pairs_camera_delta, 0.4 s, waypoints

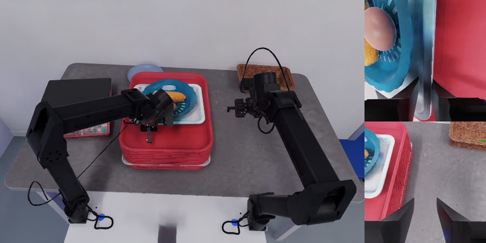R 221 -43 830, -10 1 99, 99 -5 10, 37. L -125 2 902, -7 15 99, 1 99 -15, 15. Camera 840, 4 -65 -76

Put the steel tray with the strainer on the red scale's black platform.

R: position x=-1 y=+0 z=+0 rotation rx=-0.1 ry=-0.1 rz=+0.0 grip=-1 | L: position x=+0 y=+2 z=+1 rotation rx=-0.7 ry=-0.2 rz=-0.3 grip=-15
